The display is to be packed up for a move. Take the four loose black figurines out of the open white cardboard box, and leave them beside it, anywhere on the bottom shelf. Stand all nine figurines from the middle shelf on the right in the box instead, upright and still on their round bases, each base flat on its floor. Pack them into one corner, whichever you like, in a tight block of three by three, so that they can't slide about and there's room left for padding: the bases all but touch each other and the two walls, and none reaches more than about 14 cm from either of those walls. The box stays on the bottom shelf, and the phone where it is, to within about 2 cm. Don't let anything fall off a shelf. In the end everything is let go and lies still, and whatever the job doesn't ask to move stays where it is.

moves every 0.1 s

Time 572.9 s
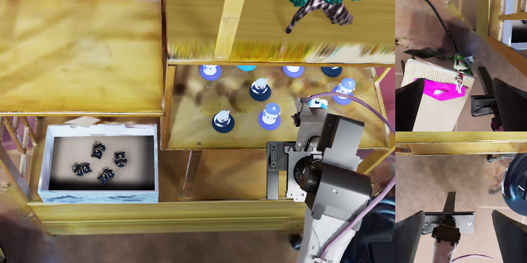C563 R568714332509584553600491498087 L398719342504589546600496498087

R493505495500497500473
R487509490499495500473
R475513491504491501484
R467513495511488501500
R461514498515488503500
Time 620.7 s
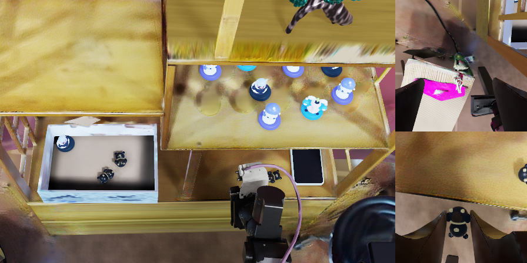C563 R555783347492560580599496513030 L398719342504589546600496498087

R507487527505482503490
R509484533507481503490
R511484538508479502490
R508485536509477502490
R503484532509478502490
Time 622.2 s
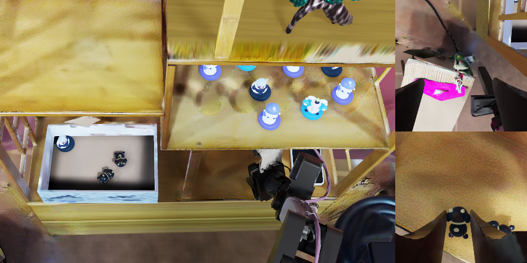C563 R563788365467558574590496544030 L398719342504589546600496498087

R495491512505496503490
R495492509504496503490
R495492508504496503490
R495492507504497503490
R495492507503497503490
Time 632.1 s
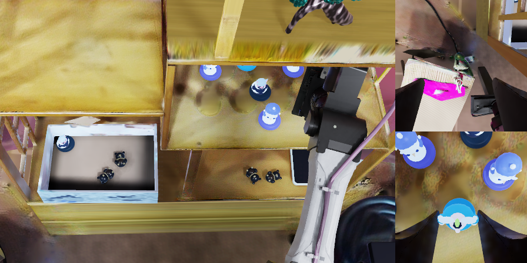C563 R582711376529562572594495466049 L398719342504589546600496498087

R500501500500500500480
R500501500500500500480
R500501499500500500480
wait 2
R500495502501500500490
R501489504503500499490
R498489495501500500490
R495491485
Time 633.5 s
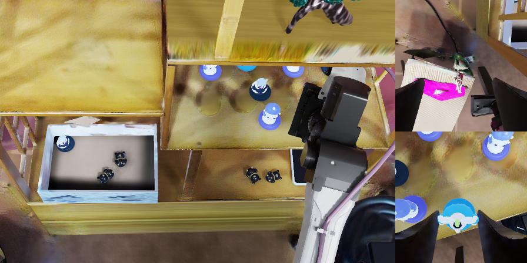C563 R577704361528559576595495469049 L398719342504589546600496498087

R469500465501485500490
R466504468501483500490
R463505470501482500490
R460508472501481500490
R459511473501481500490
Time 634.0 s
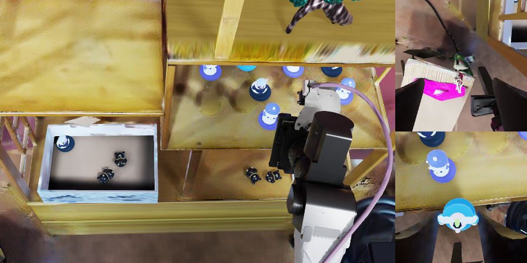C563 R564703348512556582599495489049 L398719342504589546600496498087

R460514474500481500490
R460516476500482501490
R461518479500482501490
R462520481500483501490
R463520485501486501490
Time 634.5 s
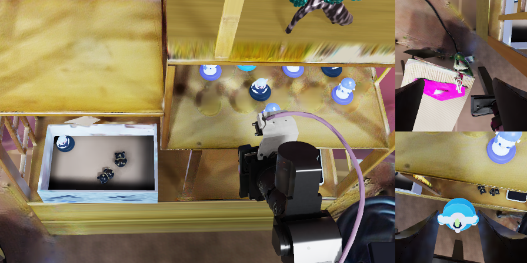C563 R546708339488554584598495517049 L398719342504589546600496498087

R464522486501488501490
R468523488501491500490
R470525491501493500490
R471526495501494500490
R471528496501495500490
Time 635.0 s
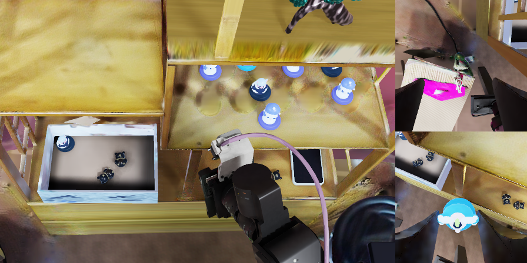C563 R530716335472551581593495536049 L398719342504589546600496498087

R471528497500495500490
R471528498501495500490
R472527500501496500490
R471529501500496499490
R470529502499497499490
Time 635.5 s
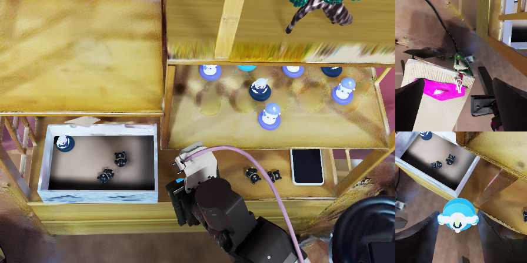C563 R513725333460547579588495548049 L398719342504589546600496498087

R469530503499496499490
R468532504498497498490
R468532505498498497490
R469530506498498497490
R470529509497500497490
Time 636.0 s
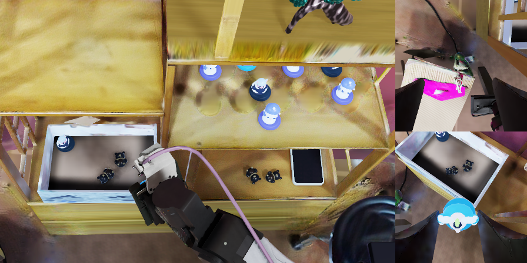C563 R497735336455548575584494554049 L398719342504589546600496498087

R470529510497501497490
R470528511497501497490
R471526514496503498490
R472524518496504498490
R471518520496505499490
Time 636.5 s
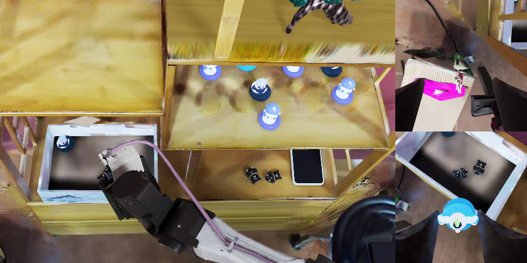C563 R484748341459555573584492553049 L398719342504589546600496498087

R469513522498504500490
R468511524498503501490
R470513524
R471514525498500501490
R471514526498497501490
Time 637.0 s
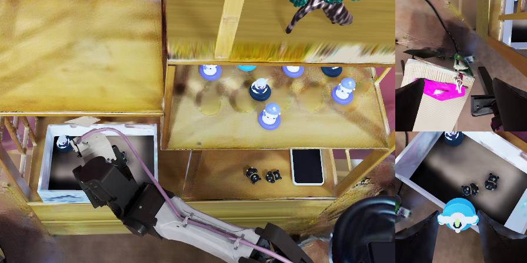C563 R472756348462558572585492552049 L398719342504589546600496498087

R471514527498496501490
R471515528498494501490
R471516528498491501490
R470516529498489500490
R477511522499491500490
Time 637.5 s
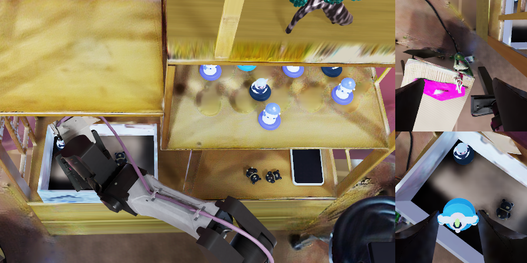C563 R459765359458561567582493557049 L398719342504589546600496498087

R476511521499489500490
R473512524500488501490
R474513526500488501490
R480516520499488500490
R484515515499488500490
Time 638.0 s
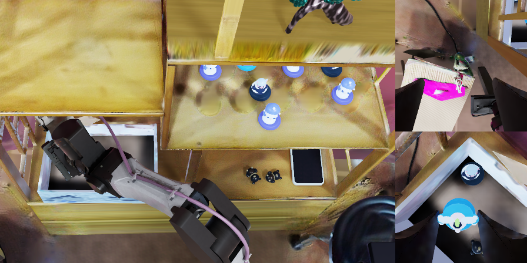C563 R450771367451563561575494566049 L398719342504589546600496498087

R485514513500490500490
R487515512500491500490
R490517509500493501490
R493516508500495501490
R496514507500496501490
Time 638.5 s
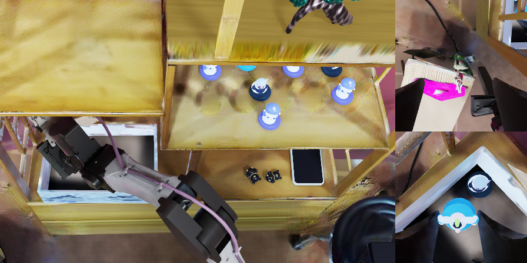C563 R445778369446563557569494572049 L398719342504589546600496498087

R498513506
R499512506
R500513506
R500514506
R500515505
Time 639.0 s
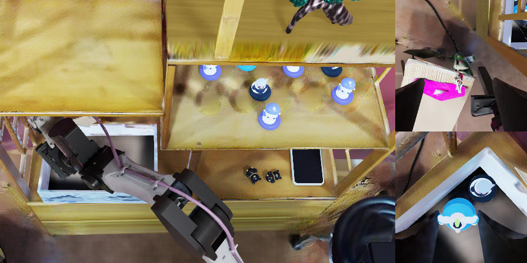C563 R444781369445562556568494573049 L398719342504589546600496498087

R501513505
R501509505
R502506504
R502506504
R502506504
R502506504
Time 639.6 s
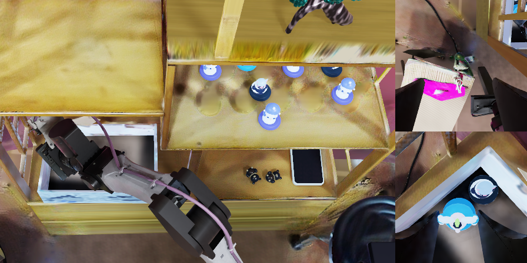C563 R444783370445562556568495573049 L398719342504589546600496498087

R502505503
R501503502
hold
hold
hold
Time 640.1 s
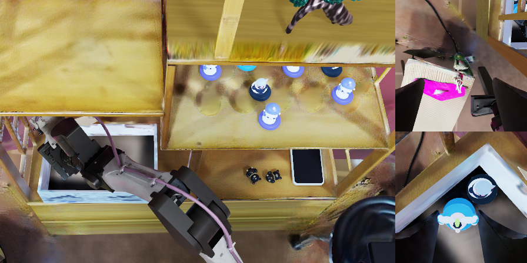C563 R444784371445563555567495574049 L398719342504589546600496498087

hold
R500503501
R500506500500500499490
R501510499
R501510499499500498490
R501507500
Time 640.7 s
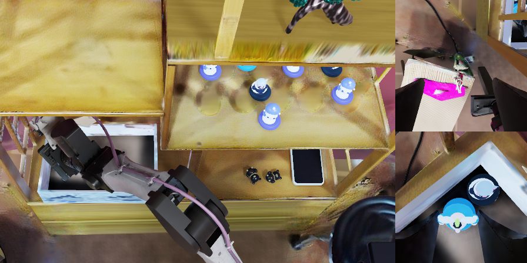C563 R444786371445563555567494574049 L398719342504589546600496498087

R500504500
R498500502
R496499503500500500490
R497499502
hold
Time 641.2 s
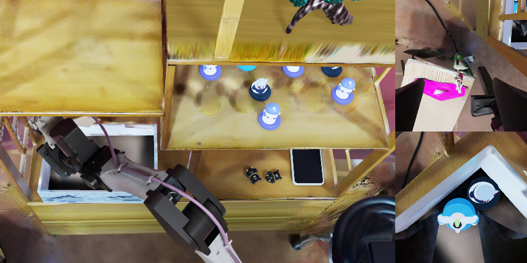C563 R443787371445563555567494574049 L398719342504589546600496498087

hold
hold
R500500500500500500514
R500500500500500500507
R500500500500500500505
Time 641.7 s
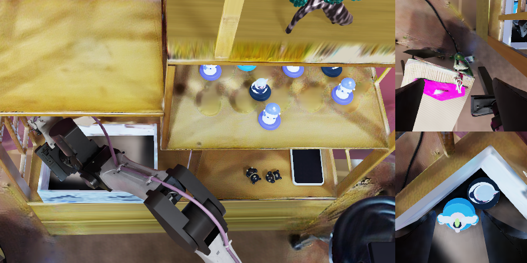C563 R443786372445563555567494574057 L398719342504589546600496498087

hold
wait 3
R504494496
R509487493501500501500
R509470493503500504500
R509453493506500507500
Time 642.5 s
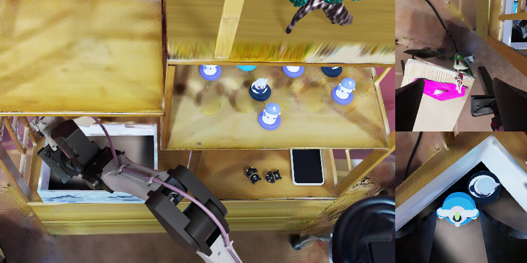C563 R445787370446564554567494574056 L398719342504589546600496498087

R504436496509501510500
R502431497509502511500
R507445496506507507500
R512461495502511503500
R523477496497518498500
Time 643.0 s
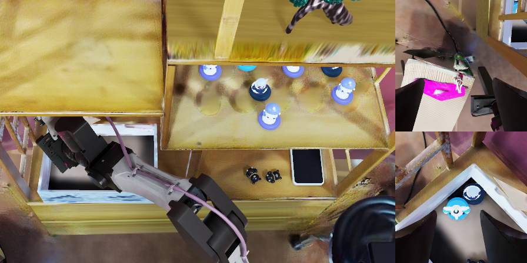C563 R447768371444556561571495570056 L398719342504589546600496498087

R527482498496522497500
R527479501497525499500
R527472505499527501500
R527471506499527502500
R527473506500527502500
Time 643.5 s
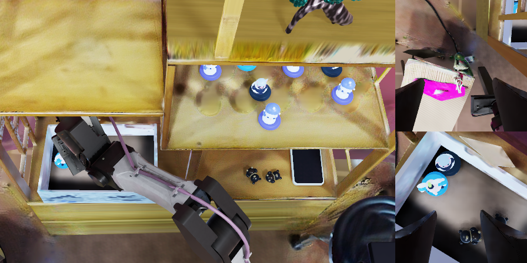C563 R460772370469569566586491549056 L398719342504589546600496498087

R527477507500525503500
R528479507501524503500
R529481507501524503500
R530482509501524504500
R523480510502520504500
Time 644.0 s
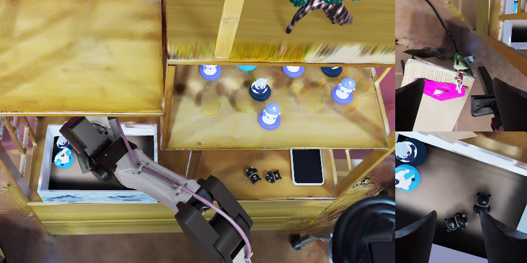C563 R470774370488574566595489529056 L398719342504589546600496498087

R519480509503517505500
R516481508504515505500
R516483506503514504500
R514483504503511503500
R512483504504509503500
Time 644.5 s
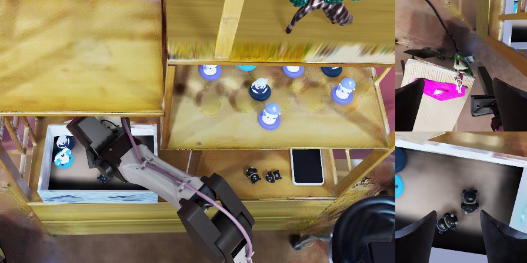C563 R476775371498576565598491515056 L398719342504589546600496498087

R511483505504509503500
R512484504503509502500
R513485504503509502500
R512485505504509502500
R512485505504508502500
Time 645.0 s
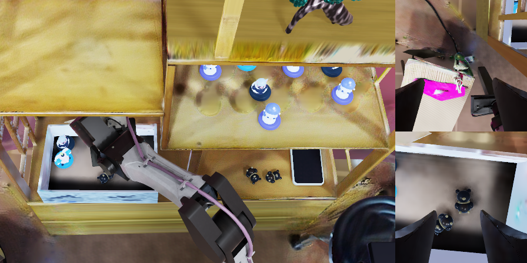C563 R479776372502577564599491509056 L398719342504589546600496498087

R510485504504507502500
R508485503504506502500
R506485502504505502500
R506485502504504501500
R506485502504504501500
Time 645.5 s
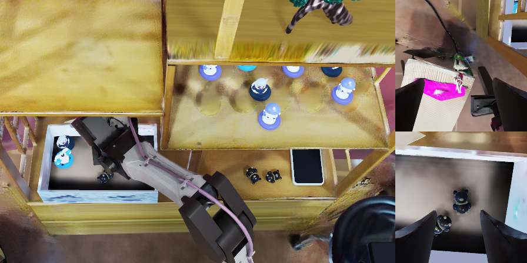C563 R480776372503577564599491506056 L398719342504589546600496498087

R506485502504504501500
R505485502504503502500
R504489501503502501500
R503497500
R503504498
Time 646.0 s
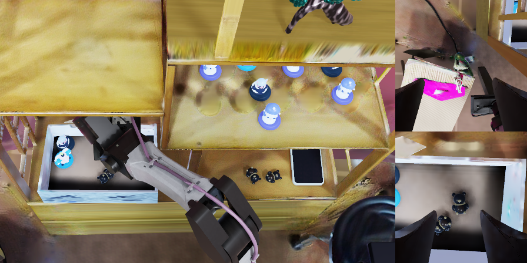C563 R481770373503574567600493503056 L398719342504589546600496498087

R502507497
R502507497
R501505498
R500503499
R499502500
R499502500
R499502500
R499502500
R499502500
R499502500
R499502500
R499502500
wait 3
R502507497498500499492
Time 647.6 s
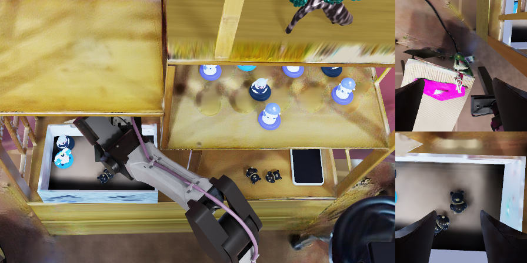C563 R481771373504575567600492503055 L398719342504589546600496498087

R504513495497500498492
R503519496498500498495
R502523497
R501528499
R500529499499500499500
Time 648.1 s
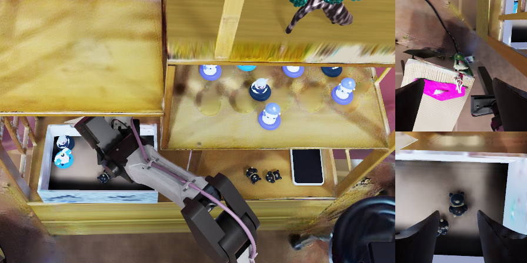C563 R481777373504575567600492503049 L398719342504589546600496498087

R501528498
R502525497
R501521498
R501518498499500500500
R501516498
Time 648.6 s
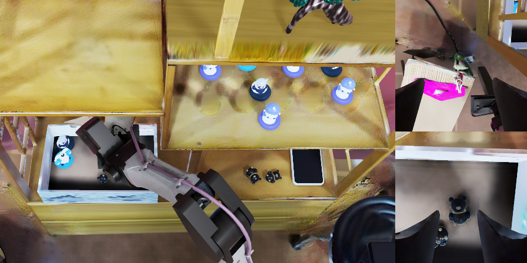C563 R481783373504574567600493502049 L398719342504589546600496498087

R502516497
R501516498
R501517498
R501514497
R502511497
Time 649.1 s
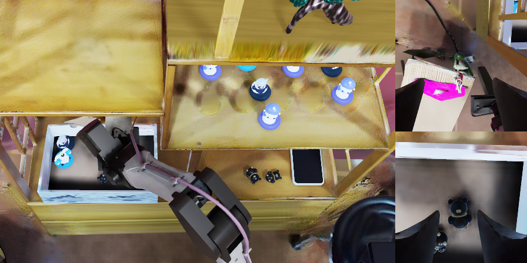C563 R481787373504574567600493502049 L398719342504589546600496498087

R502508497
R501507498
R501507498
R501507498
R501506498
R501504498
R500502499
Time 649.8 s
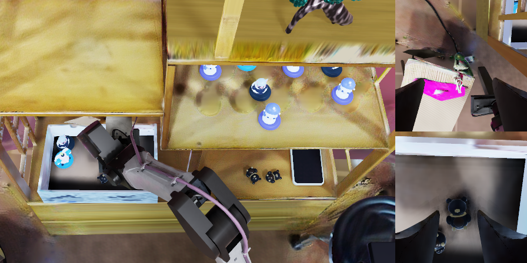C563 R481788373504575566600492503049 L398719342504589546600496498087

hold
hold
hold
R500500500501500500463
R500500500501500500463
R501500499500500500479
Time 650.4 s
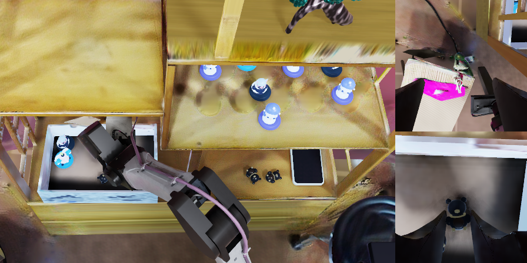C563 R481789373504575566600492503030 L398719342504589546600496498087

R500499500500500500482
R500499500500500500482
R500499500500500500482
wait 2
R500487499502500502490
R500475499504500504490
R501467493505499505490
R501460488507498506490
R501456480510495506490
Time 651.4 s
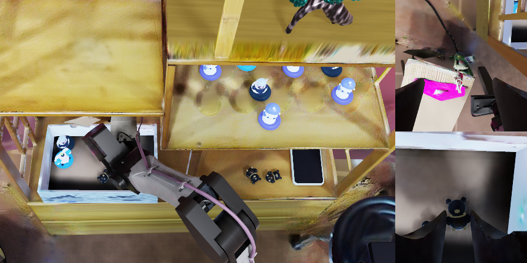C563 R483786371503574567600493503030 L398719342504589546600496498087

R500457473512493505490
R501458468516491503490
R504458469519491502490
R509457471521491501490
R512457473521491500490
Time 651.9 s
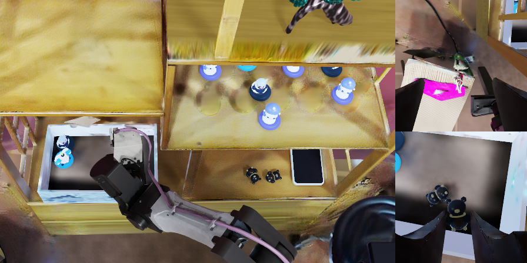C563 R485772356488560579599500514030 L398719342504589546600496498087

R514457476523491500490
R516457477524490501490
R521463478521491500490
R525469478518491499490
R527477482513491499490
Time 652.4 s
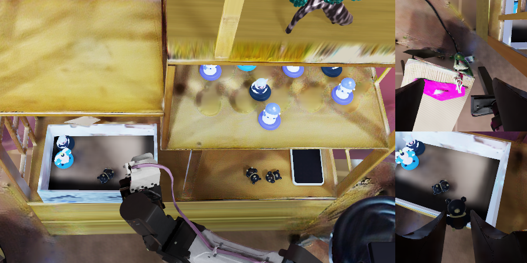C563 R492760346475537589596501527030 L398719342504589546600496498087

R527483486510491499490
R528492487506489499490
R529501486502486498490
R531507486500488498490
R529509486498489497490
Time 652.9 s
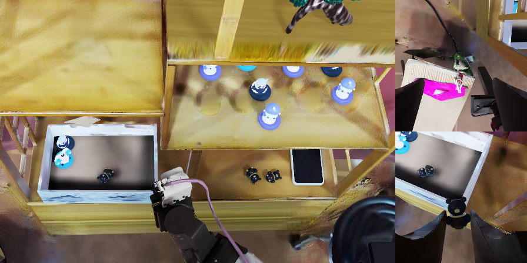C563 R507761341467535588593499536030 L398719342504589546600496498087

R529511489497492497490
R530510492497495498490
R531511494497499498490
R532511496497501498490
R532512497497503498490
